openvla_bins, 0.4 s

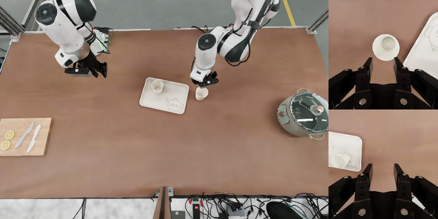R -316 -172 817, 10 33 94, -99 -4 12, 42. L 229 -150 962, 18 32 93, -97 22 11, 41. Camera 1039, -1 -33 -94

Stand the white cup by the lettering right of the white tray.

159 126 150 127 130 128 122 128 128 128 128 127 127 121
